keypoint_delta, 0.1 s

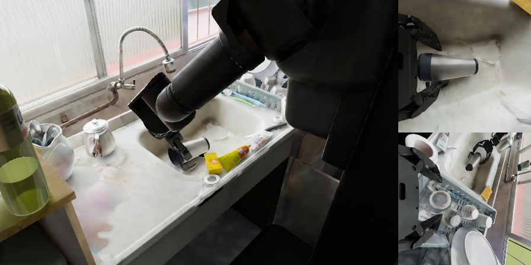R 358 605 1195, -60 78 17, 30 2 95, 95. L -61 796 949, 29 92 28, 59 5 -81, 95. Camera 817, 0 58 81, 100 0 0

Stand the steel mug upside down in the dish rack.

R491475502490483484483502485 L500504500477498532524503468
